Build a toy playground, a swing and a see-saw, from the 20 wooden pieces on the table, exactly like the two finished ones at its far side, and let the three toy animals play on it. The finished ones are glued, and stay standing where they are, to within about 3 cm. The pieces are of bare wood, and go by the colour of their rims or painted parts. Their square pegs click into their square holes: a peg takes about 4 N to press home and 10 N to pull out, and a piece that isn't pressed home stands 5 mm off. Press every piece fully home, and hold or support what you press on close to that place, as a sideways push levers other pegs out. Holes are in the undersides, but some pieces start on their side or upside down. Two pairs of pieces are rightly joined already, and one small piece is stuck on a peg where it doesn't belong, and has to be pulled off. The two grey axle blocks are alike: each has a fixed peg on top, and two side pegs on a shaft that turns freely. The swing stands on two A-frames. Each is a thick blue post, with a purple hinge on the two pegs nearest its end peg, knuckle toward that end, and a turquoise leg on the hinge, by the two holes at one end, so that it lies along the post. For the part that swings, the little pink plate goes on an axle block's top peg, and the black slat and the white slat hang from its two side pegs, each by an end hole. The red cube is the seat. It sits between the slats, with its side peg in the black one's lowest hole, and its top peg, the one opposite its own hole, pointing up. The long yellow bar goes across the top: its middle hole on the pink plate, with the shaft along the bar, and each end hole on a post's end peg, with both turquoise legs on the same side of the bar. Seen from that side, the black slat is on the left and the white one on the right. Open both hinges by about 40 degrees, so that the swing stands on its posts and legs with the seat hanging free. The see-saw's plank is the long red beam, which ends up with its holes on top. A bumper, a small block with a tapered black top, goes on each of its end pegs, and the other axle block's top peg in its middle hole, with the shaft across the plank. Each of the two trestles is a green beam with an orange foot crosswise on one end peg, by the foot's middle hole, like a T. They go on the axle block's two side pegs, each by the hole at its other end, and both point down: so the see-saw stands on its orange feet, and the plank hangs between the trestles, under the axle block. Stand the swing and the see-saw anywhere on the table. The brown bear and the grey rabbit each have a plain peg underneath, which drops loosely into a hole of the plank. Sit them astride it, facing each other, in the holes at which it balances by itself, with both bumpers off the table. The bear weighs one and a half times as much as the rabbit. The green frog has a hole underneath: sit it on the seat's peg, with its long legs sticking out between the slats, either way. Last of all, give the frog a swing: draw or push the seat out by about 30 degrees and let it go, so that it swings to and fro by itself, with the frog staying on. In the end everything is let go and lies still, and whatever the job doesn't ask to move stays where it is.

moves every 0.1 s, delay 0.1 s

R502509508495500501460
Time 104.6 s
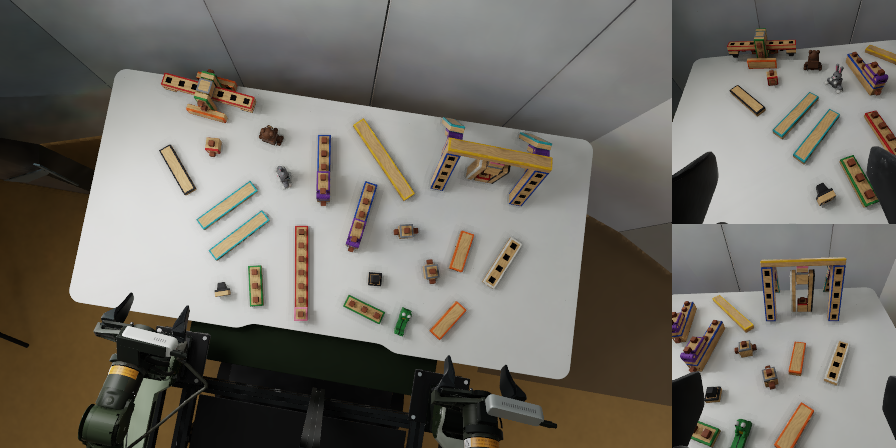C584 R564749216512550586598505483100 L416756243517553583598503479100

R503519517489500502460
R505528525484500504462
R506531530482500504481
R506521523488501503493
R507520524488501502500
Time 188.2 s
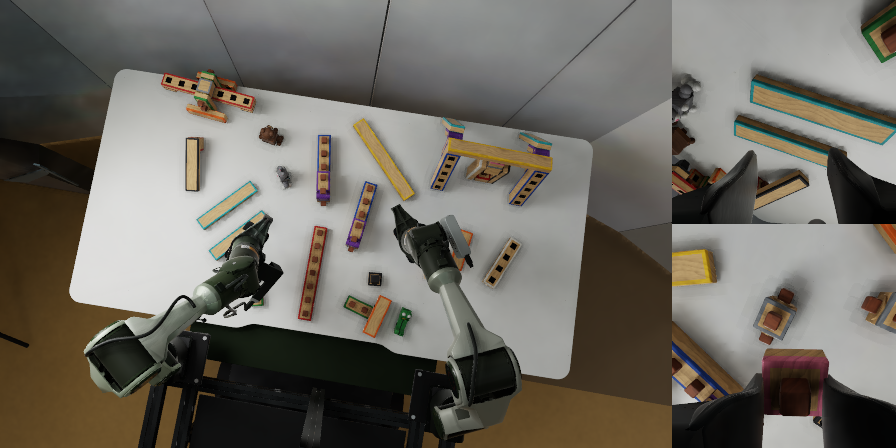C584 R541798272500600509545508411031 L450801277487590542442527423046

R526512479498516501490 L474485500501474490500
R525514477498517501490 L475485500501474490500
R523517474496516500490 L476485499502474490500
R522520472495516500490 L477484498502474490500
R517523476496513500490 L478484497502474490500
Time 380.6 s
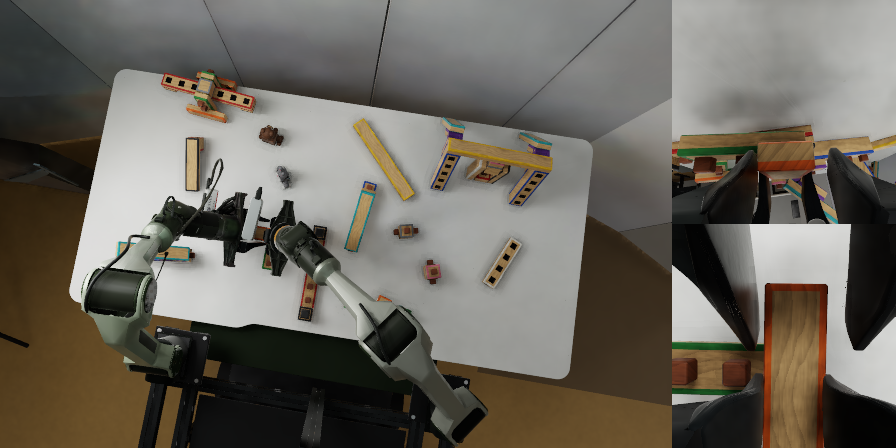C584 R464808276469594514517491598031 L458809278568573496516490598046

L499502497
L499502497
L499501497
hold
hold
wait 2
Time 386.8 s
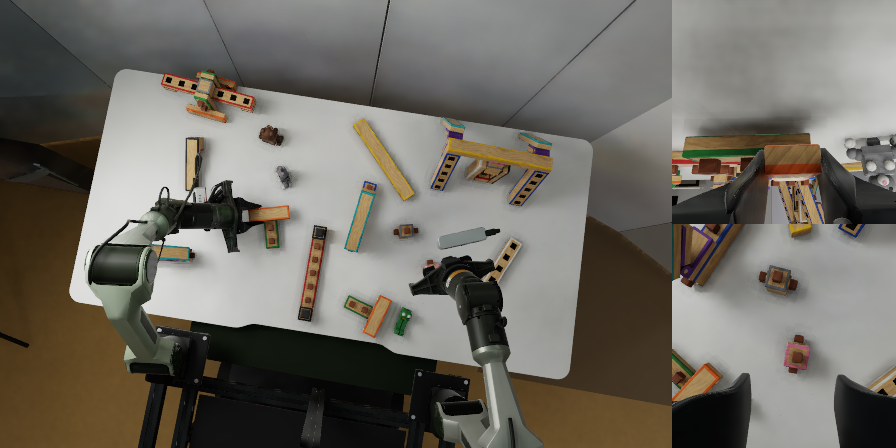C584 R555776256493596529597500524046 L454818288571570509488500599031

R527492480502516501500
R529491478503518500500
R532489473505521500500
R530490473505521501500
R521494480503515501500
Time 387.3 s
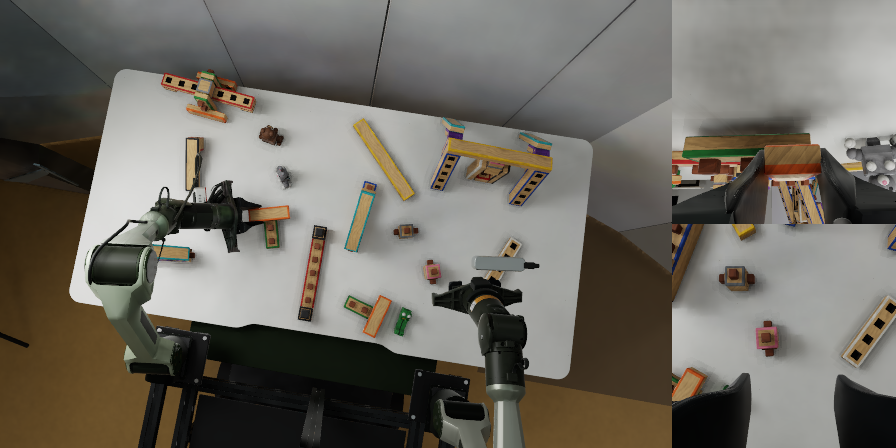C584 R567771248501593537600500498046 L454818288571570509488500599031

R517495483502513500500
R515495484502512500500
R514495484503512500500
R513497485502510500500
R508499490500507500500
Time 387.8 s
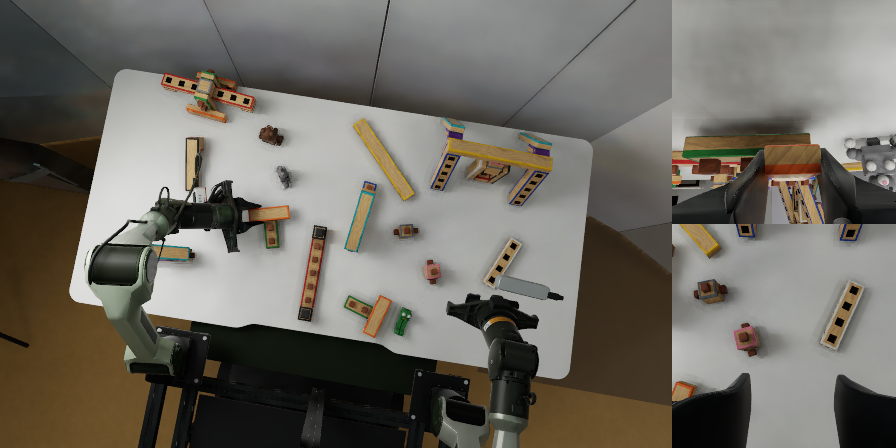C584 R573768243508590543598501481046 L454818288571570509488500599031

R507500491500506500500
R506500491500506500500
R507499491501506500500
R507499491501506500500
R507499491500506500500
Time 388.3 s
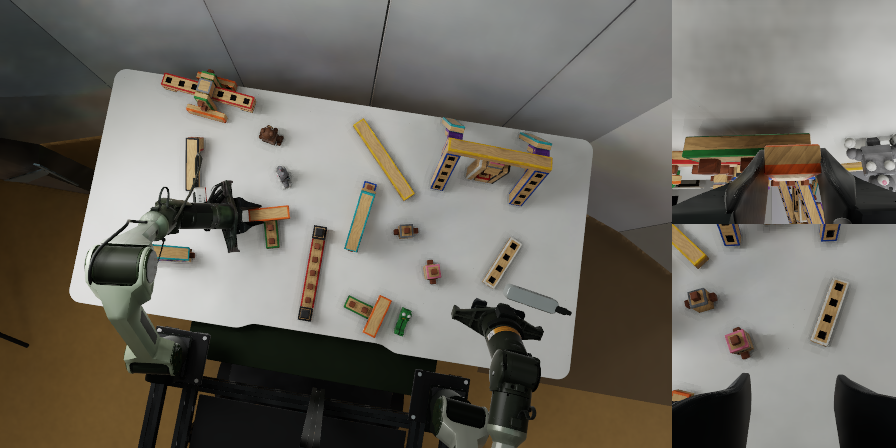C584 R575767241511589545597501475046 L454818288571570509488500599031

R506500492500505500500
R505501493499503500500
R503502495
R501502496
R500502497
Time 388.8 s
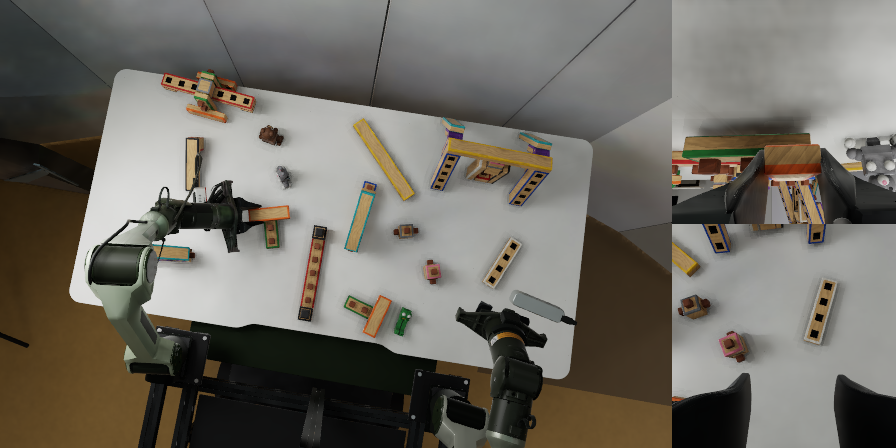C584 R577766239513588546595502470046 L454818288571570509488500599031

R500502497
R500502498
R501502498
R501501499
hold
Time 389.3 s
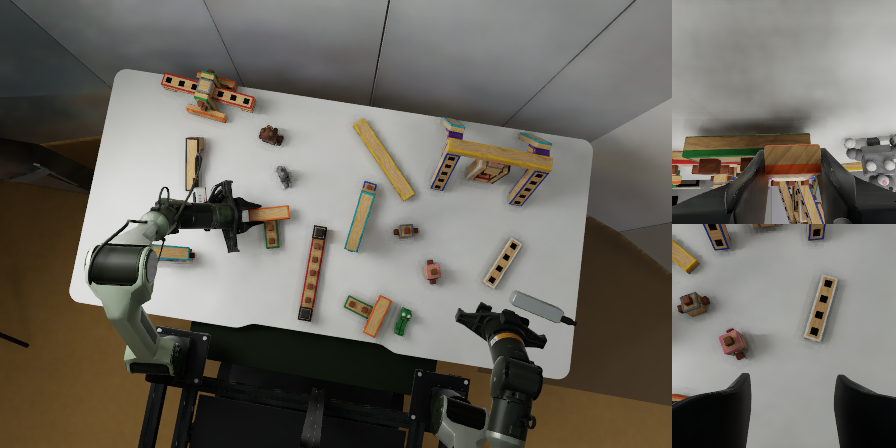C584 R577766238513589545595501469046 L454818288571570509488500599031

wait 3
L500502500
L501506500
L501508500
L501507500
L501504500
